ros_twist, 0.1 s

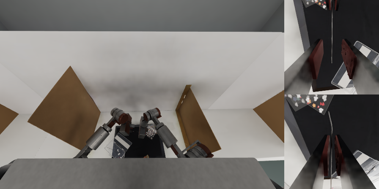R 382 -3 90, 1 14 -99, -100 8 0, 6. L 390 77 124, -2 -29 -96, -100 9 0, 25. Base. Camera 63 -3 970, 66 -1 -75, -1 -100 1

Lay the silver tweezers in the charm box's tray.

right_twist: {linear: {x: 0.000, y: 0.000, z: 0.000}, angular: {x: 0.00, y: 0.00, z: 0.00}}
right_gripper: {position: 0.000}
left_twist: {linear: {x: -0.003, y: -0.035, z: -0.127}, angular: {x: 0.00, y: 0.00, z: 0.00}}
left_gripper: {position: 0.026}
cmd_vel: {linear: {x: 0.000, y: 0.000}, angular: {z: 0.00}}
